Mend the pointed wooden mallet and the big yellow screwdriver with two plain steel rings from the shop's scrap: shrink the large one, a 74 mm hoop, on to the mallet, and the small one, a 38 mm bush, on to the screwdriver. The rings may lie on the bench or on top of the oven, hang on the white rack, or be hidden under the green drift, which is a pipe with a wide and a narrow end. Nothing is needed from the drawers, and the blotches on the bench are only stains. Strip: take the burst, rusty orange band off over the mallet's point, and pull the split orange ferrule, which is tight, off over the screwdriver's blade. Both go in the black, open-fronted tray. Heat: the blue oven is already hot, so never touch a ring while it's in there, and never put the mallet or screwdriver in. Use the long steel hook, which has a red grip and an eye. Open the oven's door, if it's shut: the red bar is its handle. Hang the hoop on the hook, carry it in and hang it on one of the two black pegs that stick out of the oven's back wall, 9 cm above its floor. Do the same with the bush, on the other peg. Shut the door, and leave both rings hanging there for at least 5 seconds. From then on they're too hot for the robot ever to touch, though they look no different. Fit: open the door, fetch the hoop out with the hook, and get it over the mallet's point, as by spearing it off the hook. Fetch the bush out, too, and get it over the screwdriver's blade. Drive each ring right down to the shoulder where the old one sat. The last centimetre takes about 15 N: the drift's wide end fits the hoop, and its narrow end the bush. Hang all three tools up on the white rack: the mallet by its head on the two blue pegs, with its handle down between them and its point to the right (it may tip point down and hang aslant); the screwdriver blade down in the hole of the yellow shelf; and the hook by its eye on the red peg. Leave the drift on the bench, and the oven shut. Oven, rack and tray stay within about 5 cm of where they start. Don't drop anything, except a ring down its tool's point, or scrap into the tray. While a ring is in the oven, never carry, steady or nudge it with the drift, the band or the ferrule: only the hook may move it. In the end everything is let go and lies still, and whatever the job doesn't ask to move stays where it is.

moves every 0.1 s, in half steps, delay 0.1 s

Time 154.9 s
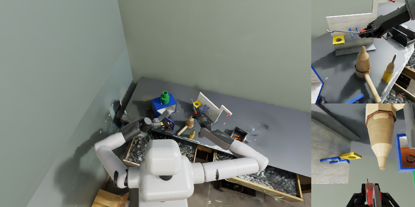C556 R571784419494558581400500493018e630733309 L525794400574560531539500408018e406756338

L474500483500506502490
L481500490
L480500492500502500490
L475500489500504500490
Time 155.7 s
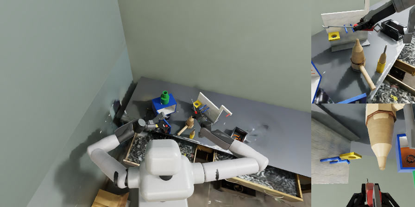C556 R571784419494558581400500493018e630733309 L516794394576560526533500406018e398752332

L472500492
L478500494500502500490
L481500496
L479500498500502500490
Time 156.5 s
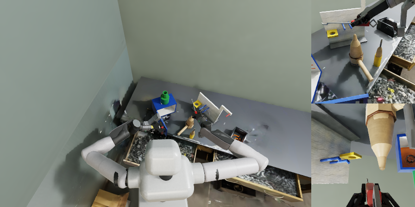C556 R571784419494558581400500493018e630733309 L508794391576560524529500404017e392749326

L484500501
L486500501
L486500501
L488500502500500500490
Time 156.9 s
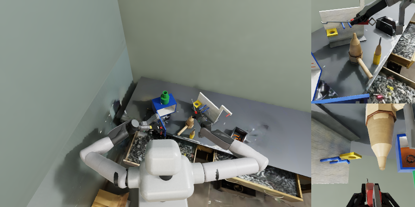C556 R571784419494558581400500493018e630733309 L505794390576560523529500404017e391748325

L488500502
L488500502
L488500501500502500490
L488500501
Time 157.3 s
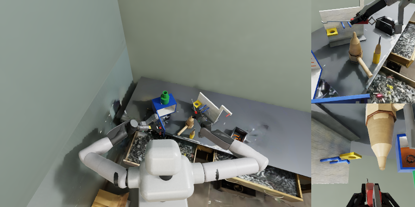C556 R571784419494558581400500493018e630733309 L504794390577560522528500404017e390747323

L488500501
L488500501
L488500501
L488500501
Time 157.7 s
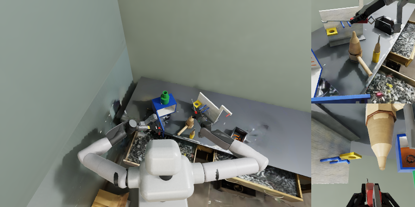C556 R571784419494558581400500493018e630733309 L502794390577560522527500404016e389747322

L490500500
L494500501
hold
hold
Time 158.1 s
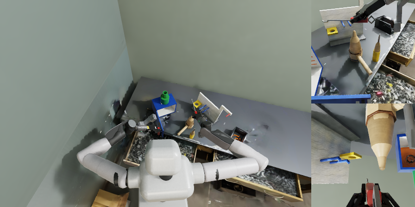C556 R571784419494558581400500493018e630734309 L501794390577560522527500404016e388746322

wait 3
R465508489498486498490e498502502
R400520462493460497490e496512511
R383522449491456498490e495516513
R436512469496478499490e498510509
R484502493
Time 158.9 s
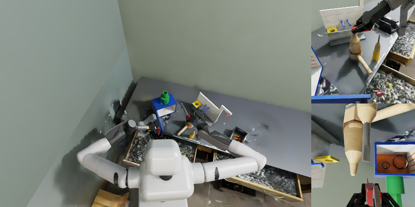C556 R556787413478562576404501472018e630735310 L501794390577560522527500404016e388746321

hold
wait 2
R485514497500496500490e497508507
R447544493500486502490e490532522
R403582478500474502490e479562535
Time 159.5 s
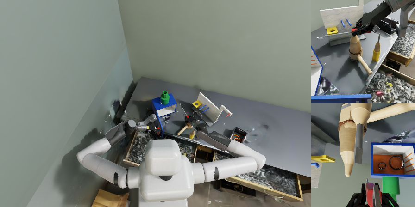C556 R552789413476561576405502468018e629738312 L501794390577560522527500404016e388746321

R375602459499470504490e469580539
R377596448497472507490e468578531
R411566457497480505490e475556518
R461532478497492503490e487526507
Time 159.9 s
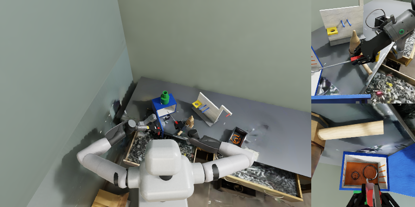C556 R530805406461559571413501451018e624750318 L501794390577560522527500404016e388746321

R490510492
hold
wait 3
R494502509500502500490
R486502519500506500490
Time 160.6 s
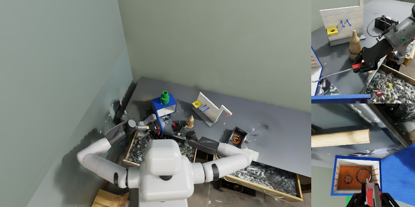C556 R527807405459559569414500449018e622753319 L501794390577560522527500404016e388746321

R481500525500508500490
R479498525500508500490
R479496525500508500490
R479496527500508500490
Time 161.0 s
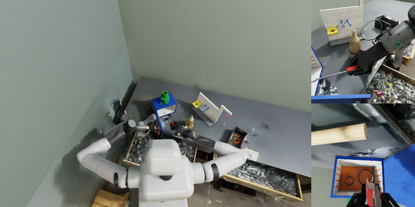C556 R524808409463560571411500454018e618758323 L501794390577560522527500404016e388746321

R486494519
R486496519500504502490
R487496523500508500490
R481496526500508500490
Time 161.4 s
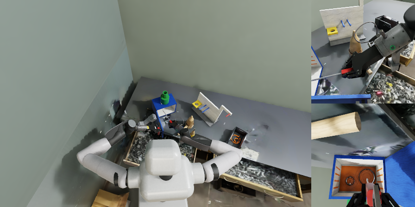C556 R521808413466560573409500458018e614762327 L501794390577560522527500404016e388746321

R479494527500508500490
R481496526500508500490
R481496525500508502490
R485496528
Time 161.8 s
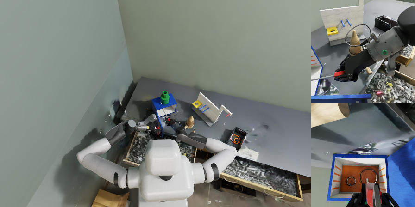C556 R517808417471561574407500463018e608766332 L501794390577560522527500404016e388746321

R488496529
R491494533
R490494531
R492494528
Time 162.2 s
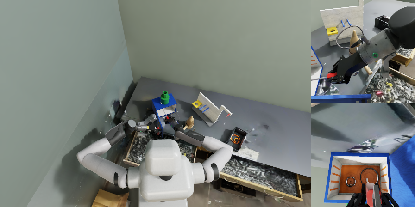C556 R515809422472561574406500465018e604768335 L501794390577560522527500404016e388746321

R492494528
R490496531
R488496531
R489496527
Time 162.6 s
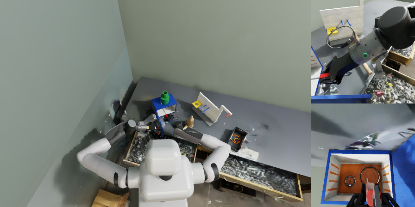C556 R513808428472560574406500465018e601768338 L501794390577560522527500404016e388746321

R495484513507500503490
R501474504513500505490
R503476495515498505490
R505484495513500503490
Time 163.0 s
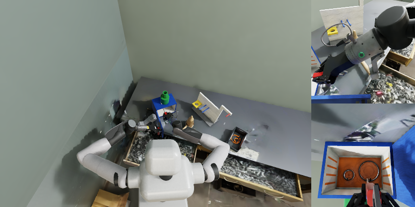C556 R512804431470554578407499464018e600768338 L501794390577560522527500404016e388746321

R507492486
R512500477
R517502474
R517502472
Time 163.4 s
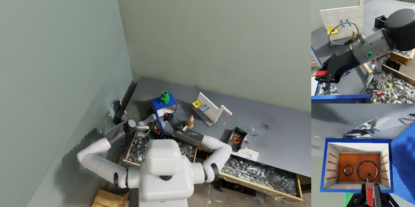C556 R512803427469551580407499464018e603768336 L501794390577560522527500404016e388746321

R517500472
R517500472
R513502485
R515502485
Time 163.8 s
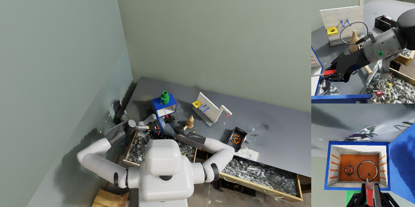C556 R514803422469551580407499464018e607767332 L501794390577560522527500404016e388746321

R516500478500498498490
R519500474
R519502474
R518502478
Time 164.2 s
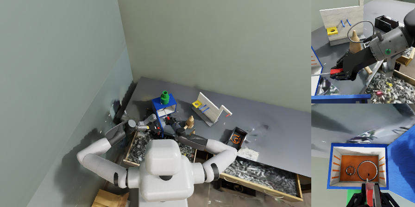C556 R516803417468551580407500463018e610766330 L501794390577560522527500404016e388746321

R520502479500496500490
R522500479500494500490
R526500478500494498490
R524500477502494498490
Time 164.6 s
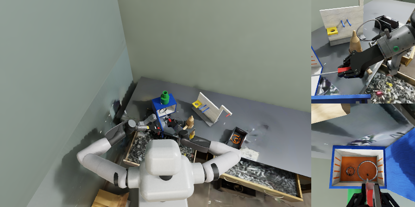C556 R519803413465551579408499460018e614763326 L501794390577560522527500404016e388746321

R526500478502494498490
R519502484
R520500488500494498490
R521498481500492500490
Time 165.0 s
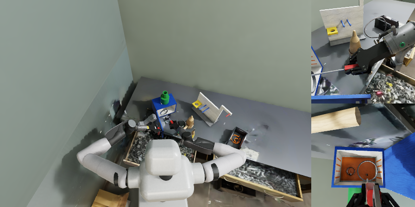C556 R522803409462551577410500456018e619758322 L501794390577560522527500404016e388746321

R528500480500494500490
R526502478500492498490
R526502480502492498490
R523500485502494498490
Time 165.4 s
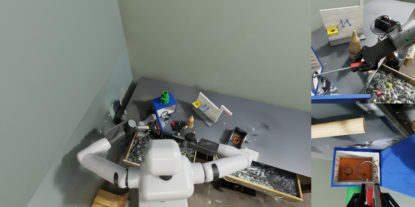C556 R526803405457551575413499450018e624752317 L501794390577560522527500404016e388746321

R551476491497494495490
R581448495496492493490
R604428509502492489490
R606430506502492489490
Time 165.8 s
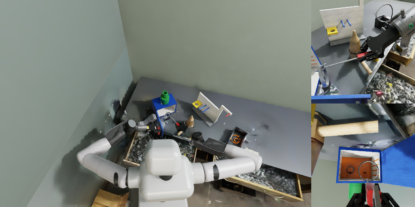C556 R536797401453554570417500444018e629739309 L501794390577560522527500404016e388746321

R606430506502494489490
R606428506502494489490
R579448508500496492490
R553470509501498494490
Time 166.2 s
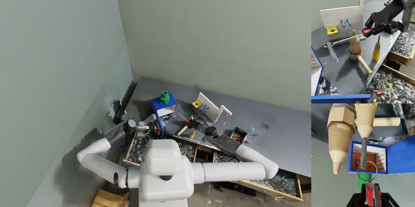C556 R554785401451557566421503439018e631721297 L501794390577560522527500404016e388746321

R534480505
R536480505501498496490
R534480505
R534480505502498498490
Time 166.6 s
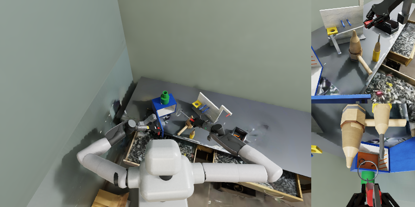C556 R560782401450559564423504436018e631716293 L501794390577560522527500404016e388746321

R526484505
R530488506502496498490
R531492504500492498490
R539494508500494498490
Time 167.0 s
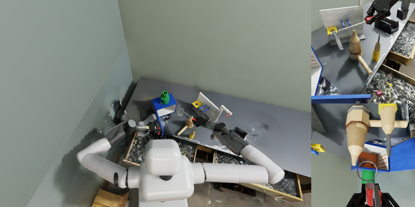C556 R565780401448559562426504433018e631714291 L501794390577560522527500404016e388746321

R536494507500494500490
R534494505500494500490
R534496505500496498490
R528496504500496498490
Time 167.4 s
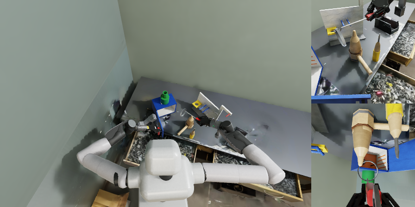C556 R570780402445559558429504429018e630714291 L501794390577560522527500404016e388746321

R524498505500496500490
R520502506500496500490
R517506505498496500490
R513506503498494502490
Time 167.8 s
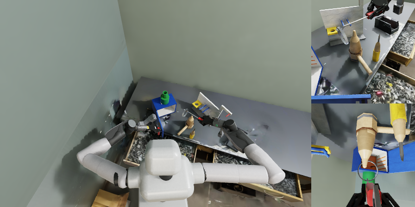C556 R575780402443560556432503427018e631714291 L501794390577560522527500404016e388746321

R511502506
R511502506500496502490
R509504502
R509504504500496500490
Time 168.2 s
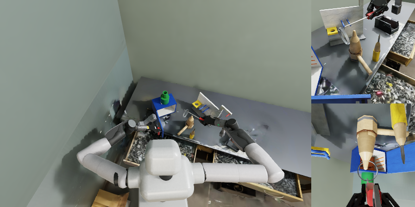C556 R577781403440560554434502425018e631715293 L501794390577560522527500404016e388746321

R506504501
R509502504500496502490
R509502502
R509504504498498500490
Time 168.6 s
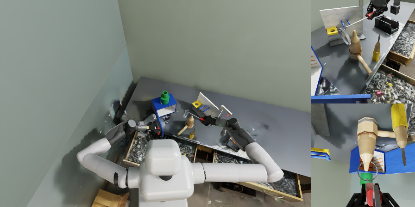C556 R579782403438560552437502423018e631717294 L501794390577560522527500404016e388746321

R509504502498496500490
R509502504
R509500504500496502490
R507502503
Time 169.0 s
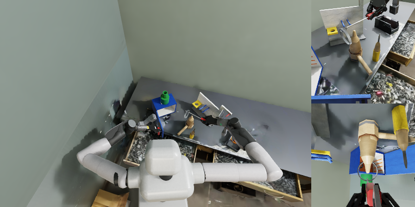C556 R580783403437560549439500421018e631718295 L501794390577560522527500404016e388746321

R505500505
hold
hold
hold
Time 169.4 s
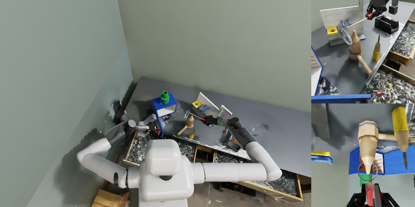C556 R581784403436560549439500421018e631718295 L501794390577560522527500404016e388746321

R509498494
R519502486
R531506481
R533506481
R527504484
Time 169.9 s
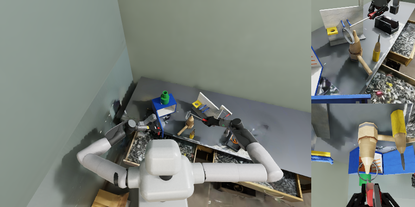C556 R584784401435559549440500420018e631716294 L501794390577560522527500404016e388746321

R527504484
R529504482
R530506479
R525504484
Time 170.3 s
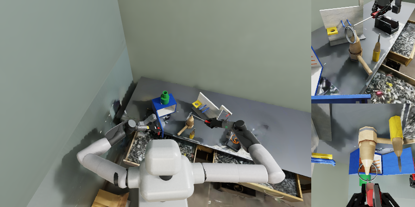C556 R588784398435559549440500420018e631714292 L501794390577560522527500404016e388746321

R523500485497500497490
R525498484495500495490
R528496486497502495490
R524494489497502495490
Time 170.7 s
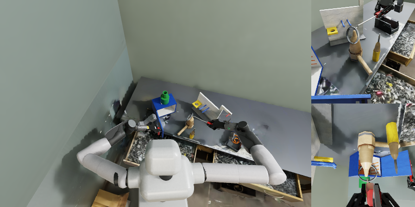C556 R592785395436561547440500420018e630712290 L501794390577560522527500404016e388746321

R522496487497500495490
R515496493
R515492493490502484490
R516486490480502472490
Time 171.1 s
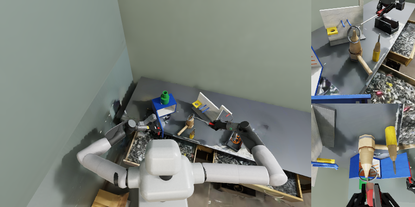C556 R595785393439565545440499420018e630710289 L501794390577560522527500404016e388746321

R508480498479500468490
R499486504479500468490
R491488504478498472490
R490486502478498472490e510552547
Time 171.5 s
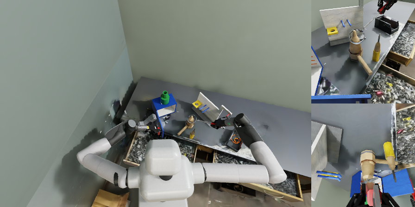C556 R598783391458585532439500421018e630711292 L501794390577560522527500404016e388746321

R495492503488498484490
R490496502
R505504493498500498490
R510504492e495468497
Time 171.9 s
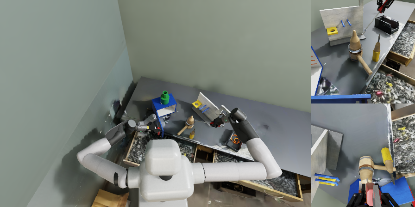C556 R597782392465590525441500420018e631716297 L501794390577560522527500404016e388746321

R513504493e493460495
R518506490497502495490
R514506491497502495490
R513502493
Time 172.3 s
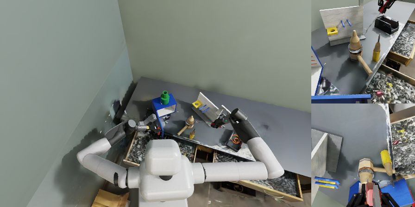C556 R598782390466591524440499420018e630712296 L501794390577560522527500404016e388746321

R509502496e494474499
R505500497e494476499
R507500496
R504500499
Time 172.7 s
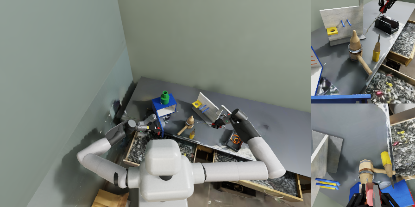C556 R599783390467591524440500420018e629709296 L501794390577560522527500404016e388746321

hold
R504498499
R504498499
hold
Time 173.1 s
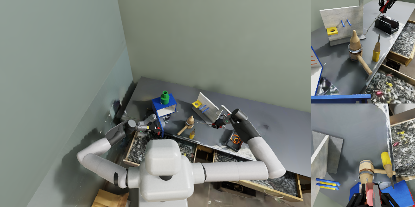C556 R600783390468591524440500420018e629709296 L501794390577560522527500404016e388746321

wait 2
R478502501504488501490e502508500
R422502500515464505490e506524499
R374500494525446511490e508538500
R387496489521452510490e506534501
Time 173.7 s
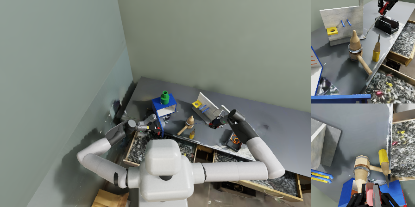C556 R591783390462589525454506411018e630710296 L501794390577560522527500404016e388746321

R444494496509478506490e504518501
R484498499503496503490
R496500501
hold
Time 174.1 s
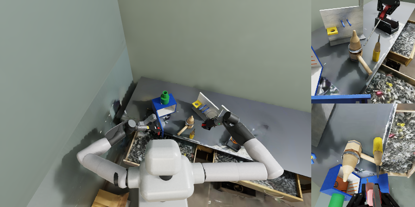C556 R580782389455586525467510406018e631714296 L501794390577560522527500404016e388746321

hold
R497502503e500504502
R486506511503500503490e501510506
R470512521508502507490e502520512
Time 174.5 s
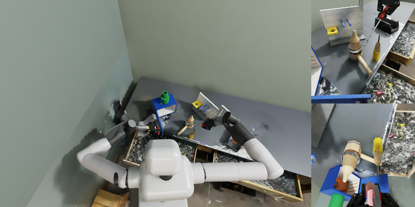C556 R580782389455586526467511406018e631714296 L501794390577560522527500404016e388746321

R455520528508506510490e503530516
R442526533509508514490e505540522
R434530536510510518490e503548524
R426532538510512520490e501556524
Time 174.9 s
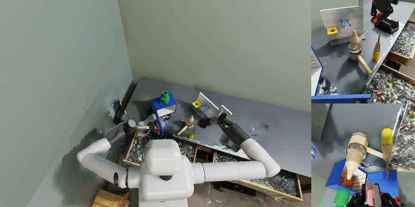C556 R572786396451580535461516409018e631720299 L501794390577560522527500404016e388746321

R424536537510516520490e499562525
R422530535511518522490e497564523
R425530532508520521490e494570520
R431538523505524522490e489576517
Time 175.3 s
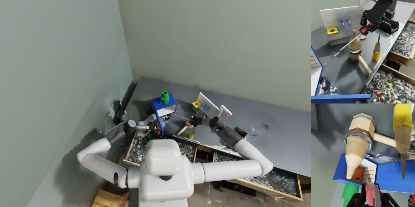C556 R558791406447569549446518417018e631731304 L501794390577560522527500404016e388746321

R434534518503526522490e486576513
R443532512502526520490e483576508
R449532509500526518490e478574505
R457532501497526515490e478572501
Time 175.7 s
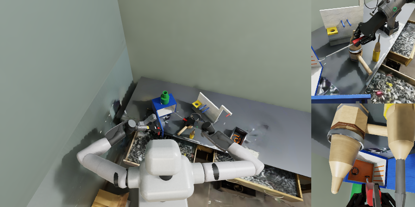C556 R548798411450560562429512431018e628746306 L501794390577560522527500404016e388746321

R465530497497526513490e475566497
R470528494495524513490e474560495
R476526491494522511490e476554493
R481522490495520507490e478546492
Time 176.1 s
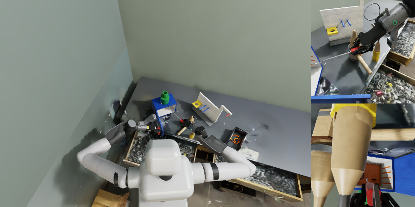C556 R543804411458558570416505446018e624758306 L501794390577560522527500404016e388746321

R483518489495516507490e480538492
R488512490495510505490e484528493
R492508491497506503490e491516494
R493500497e495508497
